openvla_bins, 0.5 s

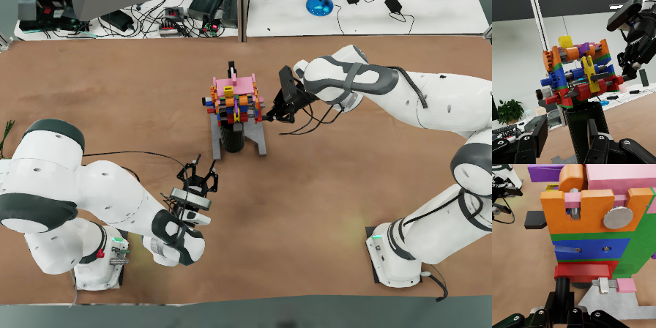R 87 -164 1078, -66 39 64, -12 -90 42, 17. L -133 -13 1047, 34 -91 22, 92 37 12, 44. Camera 1172, 0 -39 -92

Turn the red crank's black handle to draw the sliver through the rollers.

126 120 156 128 128 128 0 128 128 128 128 128 128 136
